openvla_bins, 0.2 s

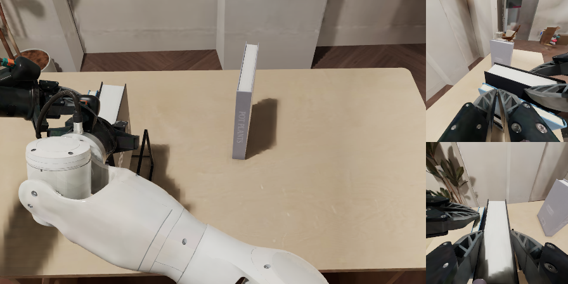R -199 -37 763, -2 -34 94, 100 9 5, 46. L -251 -74 792, 79 2 62, 40 74 -54, 0. Camera 831, 0 -61 -79

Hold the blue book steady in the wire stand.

127 131 132 128 128 128 0 128 128 128 128 128 128 0
